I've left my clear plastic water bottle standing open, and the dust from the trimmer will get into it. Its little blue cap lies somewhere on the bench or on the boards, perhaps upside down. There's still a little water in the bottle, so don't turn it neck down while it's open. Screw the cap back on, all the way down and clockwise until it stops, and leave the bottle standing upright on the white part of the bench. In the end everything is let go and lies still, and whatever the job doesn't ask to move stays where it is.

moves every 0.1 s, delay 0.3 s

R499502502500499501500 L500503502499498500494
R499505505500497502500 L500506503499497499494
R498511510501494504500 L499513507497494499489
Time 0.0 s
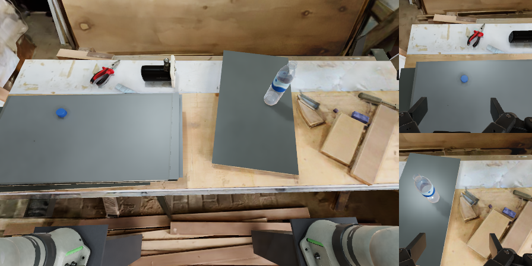C564 R622579330501587549600499502088e610536180 L383581322499588547600500502088e406534174

R497515515502492505500 L499518510496491498495
R495521520502490507500 L500523514495488497490
R494524523502488508500 L500525516494486496495
R495526526502486510500 L499523515494487497488
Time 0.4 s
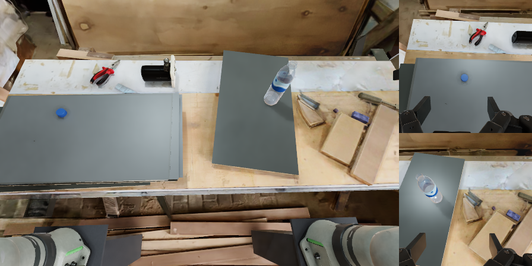C564 R621583333494587549600502509088e615533183 L382586324497590544599498511076e407531178

R495525526503486510500 L500521515495488498493
R496518520502490507500 L500514511497491498494
R495519519503490506500 L500516510497491498495
R493522520504488507500 L499519511496489497494
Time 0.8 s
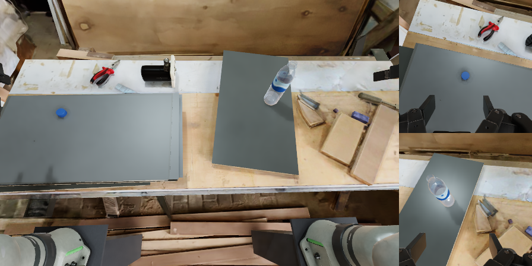C564 R619594342474583549595514527088e626527192 L382596330494593535595495530064e410522189

R496521518503490508500 L500517511496492498495
R494520519505491506500 L500517512496492498494
R491521518508489506500 L500518512495489497494
R493521513506492506500 L500517509496492498495
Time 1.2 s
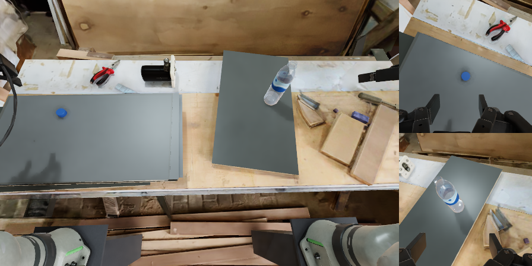C564 R617603350459578547588521541088e638523204 L382604334493595529590494543059e410516200

R492522513507492505500 L500517513496491498500
R490521513511491504500 L499518511496488497500
R491520510508494505500 L501516509496492498500
R489521509510494505500 L500518511496492497500
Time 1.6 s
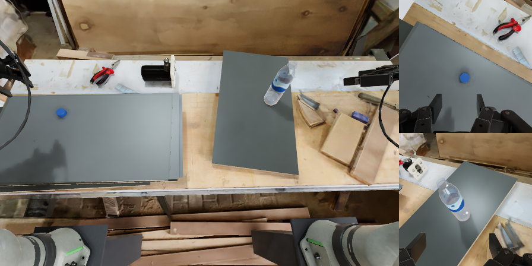C564 R614610355448571548581522555088e651525214 L382610337493597523583493555053e410512211

R488521509514492504500 L500520507496488497500
R489521507510494505500 L501517506496492498500
R488522508510494504500 L501519508496492498500
R491520509512493502500 L499518504496489498500
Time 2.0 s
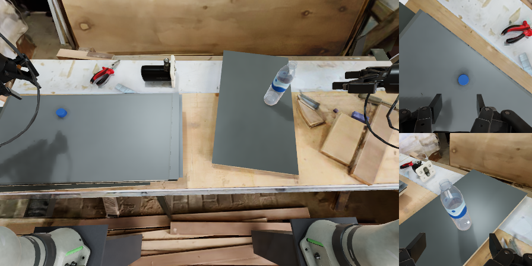C564 R609619359438559552573517567088e663532221 L382618340494599515573494568053e408510221

R490520507510495504500 L499518503496492498500
R491518507509496504500 L500518506497493498500
R495513506508495502500 L499515504496492498500
R493516505507495503500 L500518503496492498500
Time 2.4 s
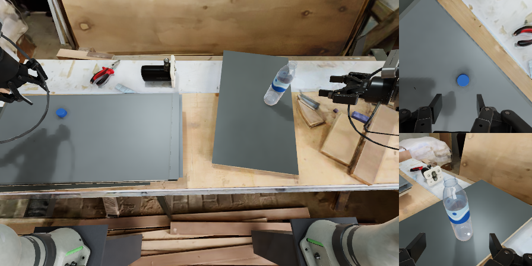C564 R604628362431547554566511574088e677546227 L382627342496600509564496576053e406508231

R495510505505497502500 L500511504498495499500
R498506504504498500500 L500507503499496500500
R497505502503498500500 L500507501498496499500
R496507502503498502500 L500510501498496499500
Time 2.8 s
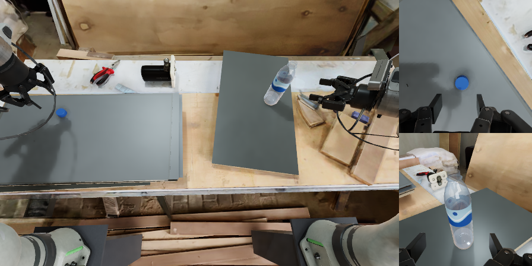C564 R602633364426540554561505579088e685558231 L382632344498600504556497583053e403508239

R497507503503498501500 L499509503498496499500
R498506503503498501500 L500507502499497499500
R499503501 L500504502
R498504502502499501500 L500505502499498500500
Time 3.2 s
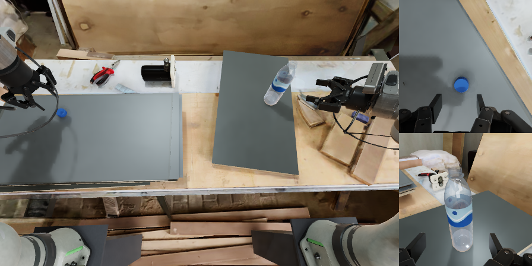C564 R601635364424537554559502581088e687563232 L382636344499600502551499586053e402509242

R498505501503499500500 L501506502498497500500
R498504501 L500506501
R499502502 L499502501
hold
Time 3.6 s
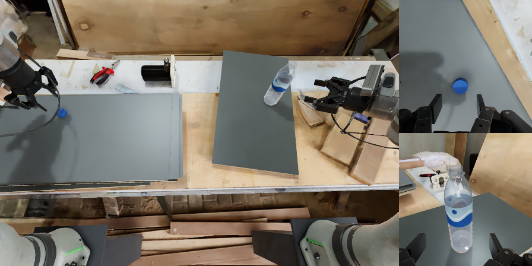C564 R600636365423535554558501582088e688566233 L382637344500600501548499588053e401509244

hold
hold
hold
hold
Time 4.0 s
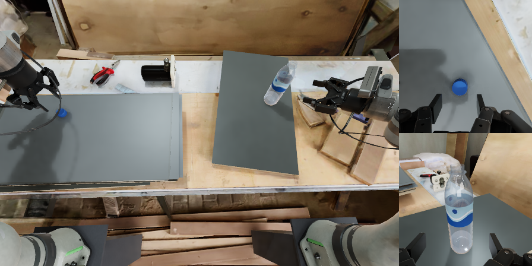C564 R600637365423534554558500582088e688568234 L382638345500600500547500588053e400509246

R497501502 L500503500
R494502504 L500506500
R486503508 L499513500
R481504512 L499518500
R475504516 L499523500
R474505518 L499523501
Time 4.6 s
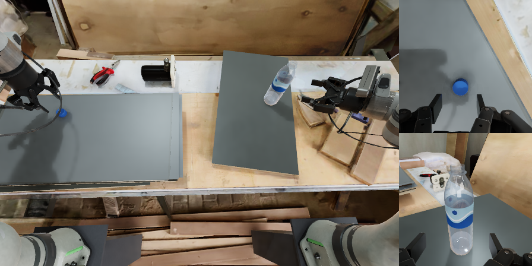C564 R598637366423535554557500582088e688569236 L382640344500600499548501588053e400509247

R474504518 L499520501
R476503517 L499515501
R481502514 L499509501
R485502512 L499506501
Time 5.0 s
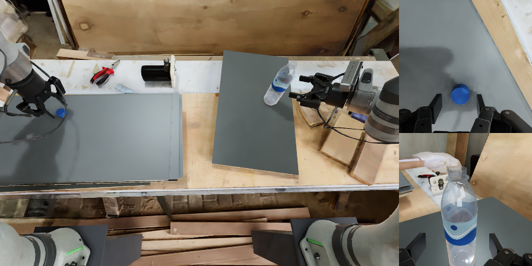C564 R586639373423535554557500582088e689572250 L382649344500600499548501588053e398510252

R491502508 L499504501501500500465
R494501505 L500502501501500500465
R498501502500500501460 L500501501500500500467
R500501501500500501460 L500500501500500500476
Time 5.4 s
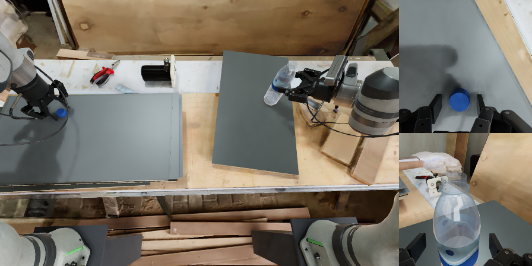C564 R580639377423535554557500582088e688574259 L382651344500600500548501588052e397511254

R500501500500500501460 L500501501500500500486
R500501499500500500468 L500501501500500500489
R500501499500500500479 L500501501500500500489
R500501499500500500486 L500500501500499500489
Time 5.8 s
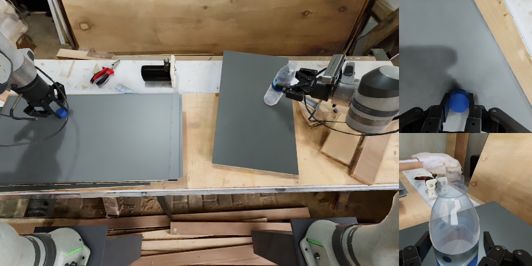C564 R579639379423534554557500582064e688575261 L382652344500600500548500588029e396511254

R500501499500500500486 L500494501
R500501499500500500486 L500488500
R499496500 L502474500
R499491500 L504465500
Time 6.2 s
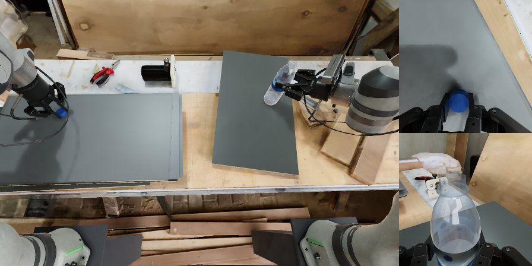C564 R579639379423534554557500582057e688575261 L382652344500600500547500588029e397511254

R499491500 L504473500
R494489502 L510478502
R488487503500499500490 L517479507
R486487505 L519475508
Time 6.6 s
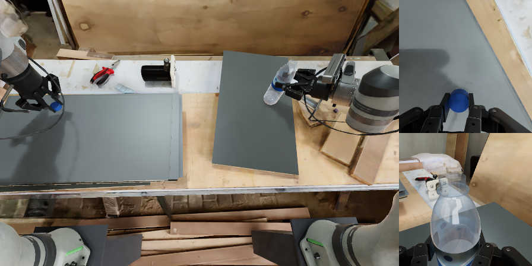C564 R579637379423534554557500582057e687575261 L382640345499600500547500588029e400509248

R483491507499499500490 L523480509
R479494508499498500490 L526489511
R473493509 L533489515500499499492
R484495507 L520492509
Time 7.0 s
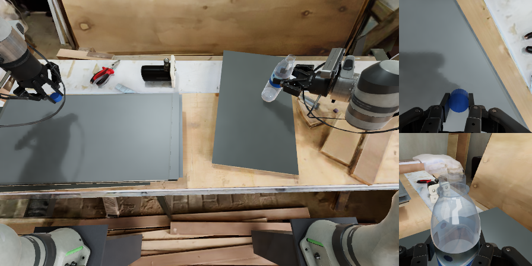C564 R574634379422534553556500583057e686572265 L389632348499600500547500588026e402509244

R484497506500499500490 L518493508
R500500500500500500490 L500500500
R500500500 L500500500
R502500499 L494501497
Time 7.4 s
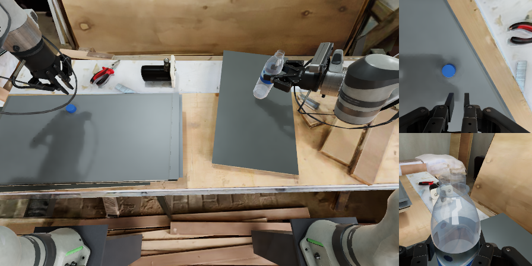C564 R565632382421534551555500584057e683572272 L398629352500600501546500589018e403509245

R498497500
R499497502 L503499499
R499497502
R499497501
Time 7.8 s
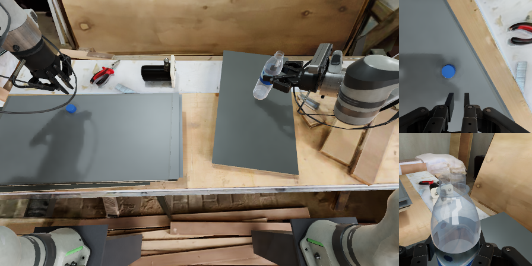C564 R566633381422535551555501584057e683572272 L398629353500600500546500589018e402509246

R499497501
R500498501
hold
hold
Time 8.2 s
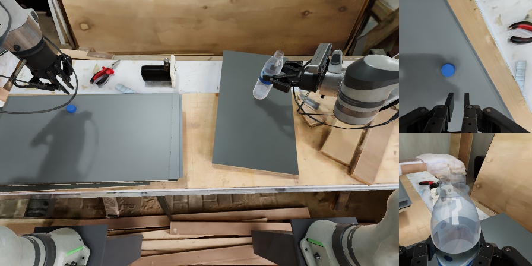C564 R565633381421535551555500584057e683572272 L398629352500600500546500589018e403509246

hold
R498500501 L498503500500500500532
R496500501 L496505499500500500532
R492500503500499500490 L492512498500500500530
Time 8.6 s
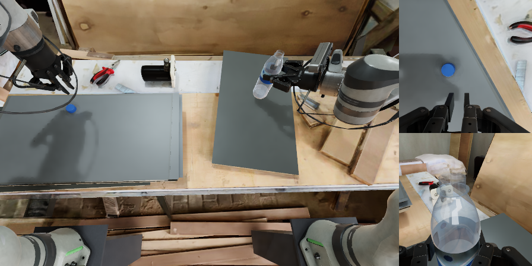C564 R565633382422534551555500584057e683572272 L398629352500600500546500589018e403509246

R489500504 L489517497500500500521
R486500505 L485524496500500501512
R484501505500499500490 L482526496
R483501505 L485526497
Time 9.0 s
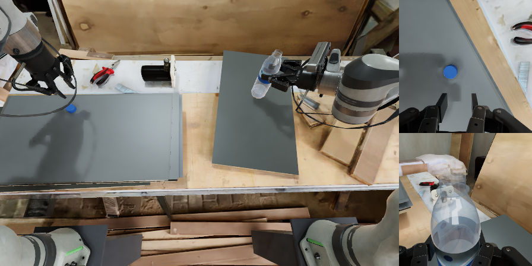C564 R563632382421534551554500584057e682572274 L396632351500600500546500589042e402509246

R484501506500499500490 L487525498
R484501506 L493523499
R483501505500498500490 L495521500
R484501506 L498517501
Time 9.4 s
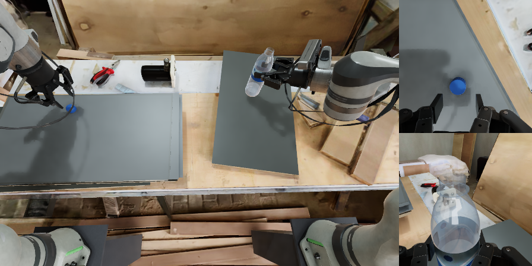C564 R556632384420534550553500585057e679573281 L390643349500600500546500589050e399510251

R484501506 L498514502
R484501505500499499490 L499510501
R483502505 L499507501
R484501506499499500490 L499503501500501500468
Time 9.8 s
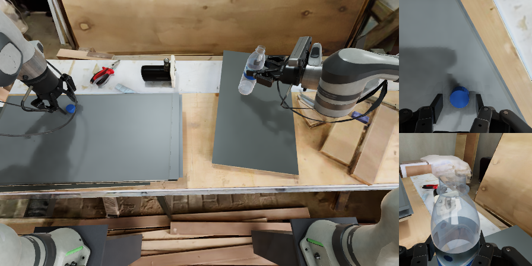C564 R549632386419534548551500586057e675574287 L389650348500600500546500589050e397511256

R485502506 L499502501500501500468
R484501505500499500490 L499502501500500500470
R484501506 L500502501500500500479
R483501506500499499490 L500501502500500500488
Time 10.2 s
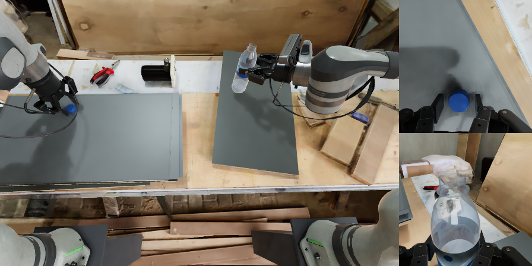C564 R542632388418534546550501587057e671574292 L389651348500600500547500588039e397512257

R484501506 L500501502500500500489
R484501505500498499490 L500501502500500500489
R485501505
R485502505 L500495501
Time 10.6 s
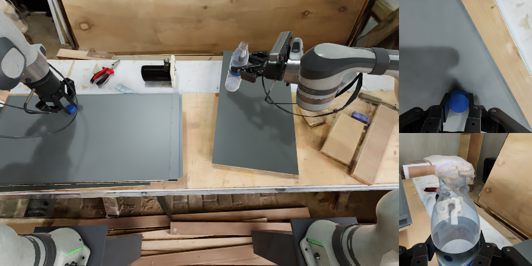C564 R535632390418534545548500587057e667575297 L389652349500600500547500588029e397512257

R484501506499499500490 L500490501
R483501506 L501476500
R484501506 L503465498
R485501505500499500490 L510461501
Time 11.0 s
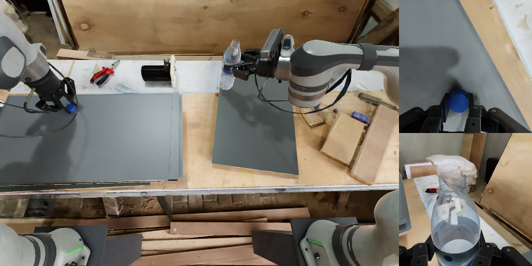C564 R528632392417534544547500588057e662574302 L389650349500600500547500588029e397511255

R486501504 L516466504
R490501505 L515478505
R491501504500499499490 L519483507
R490501504 L525485509500498500490
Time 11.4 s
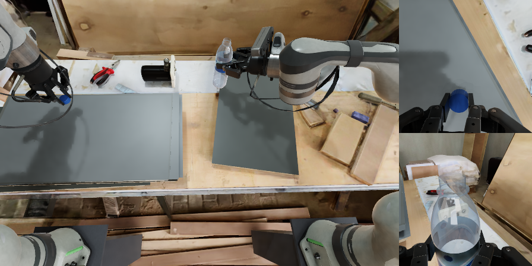C564 R522632394416534543546501589057e657575306 L392637351499600500547500588029e400510249

R489500503 L530484511
R489501503500499500490 L529486512
R490501504 L527489513
R490501505 L531489514
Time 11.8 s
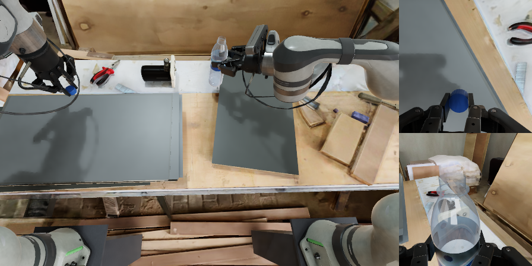C564 R517632395416534542545500589057e653575308 L402630355499600501546500589029e402510249

R494501503 L519493507
R493501502500499499490 L517492507
R493501503 L521491510500499500490
R489501504 L533487515
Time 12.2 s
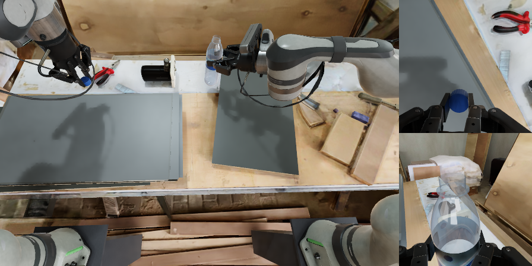C564 R514632396415534541544500590057e650575310 L412627360500600501546500589029e403510252

R492501503 L519491508
R494502502500499500490 L516492508499499501490
R493501502 L521491510
R490501504 L533487514
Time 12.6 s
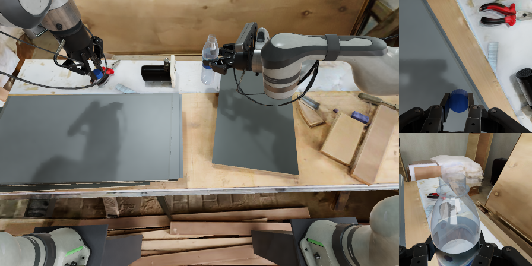C564 R510632397415534540543500590057e647575312 L422623365500600501545499589029e403511255

R492501503 L519492508
R492502503 L515492508499499500490
R493502503500499500490 L522490510
R489502504 L534486514
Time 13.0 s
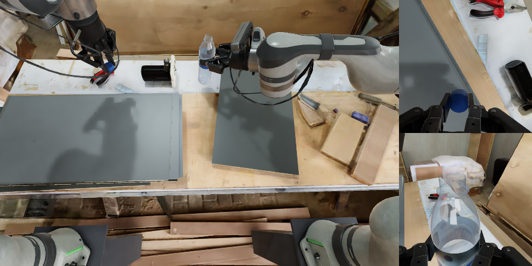C564 R507633398415534539542500591057e645576313 L431620369500600501545500589029e404512260

R492501503 L519492508
R493501503 L515493508500499501490
R493501503 L521490510
R489502504500499499490 L534486514500499500490
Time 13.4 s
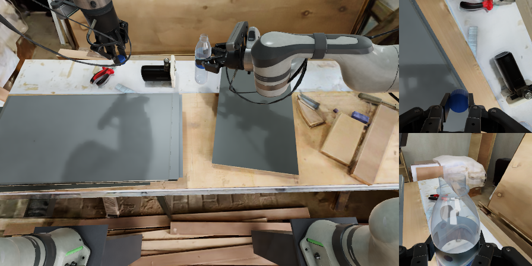C564 R503633399414534539541500591057e642577315 L441616374500600500544500590029e405515265

R492502502 L520491508
R493501503 L515493509
R494501503 L521490511
R489502503500499500490 L533486514
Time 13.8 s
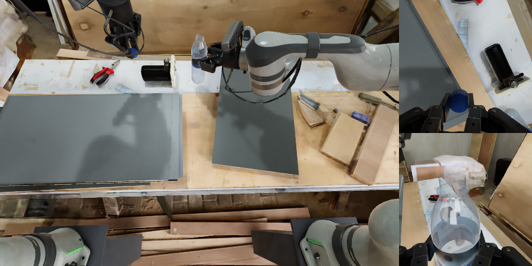C564 R499634400414534538540500591057e638577316 L452613379500600500543500590029e406518271

R492501503 L519492508
R494503503 L516495509499499501490
R494505503 L523495511
R490507502500499500490 L534493515
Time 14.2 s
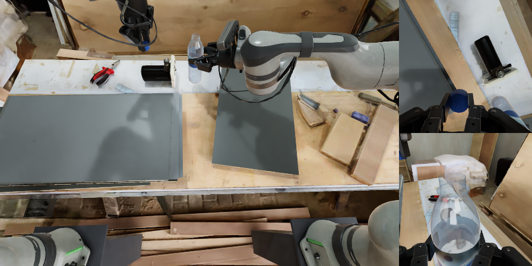C564 R496634400414534537540500592057e635577317 L461610383500600501543499590029e409521277

R491511503 L533496515500499501490
R494513503 L528498516
R497515502 L530499515
R497515501 L531504514499499500490
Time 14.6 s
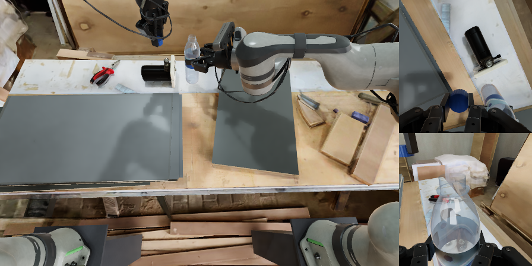C564 R493637401414534537539501592057e632580319 L473609389500600500542500591029e414529286

R498513502 L528506514
R500511502 L523506513
R500507501 L515502508
R500503500 L511501505
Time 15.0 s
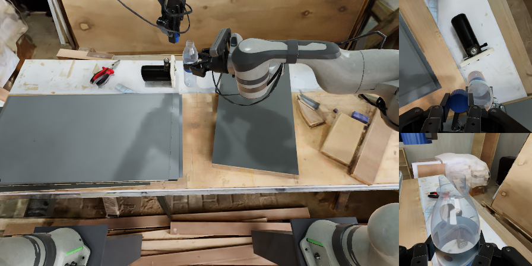C564 R492643401414534537539501592057e631585319 L485612395500600500541500591029e421538293

R500502501 L508503505500499500490
R500503501 L510506505
R500503501 L508505504
R500504501 L506500503
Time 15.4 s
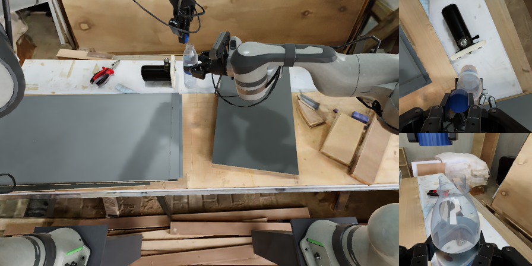C564 R492645401414534537539501592057e631587320 L491615398500600500540500592029e426547298

R501504501 L503498502
R501504501 L503500501
R501504501 L502502501
R501504500 L502502501
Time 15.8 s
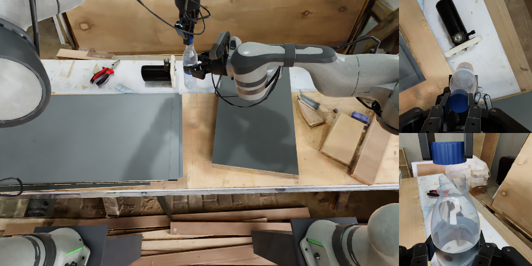C564 R492645401413534537539501592057e631587320 L495617400500600500540500592029e429552300

R501504501 L502502501
R501504501
R501503500 L500498501
R501503500
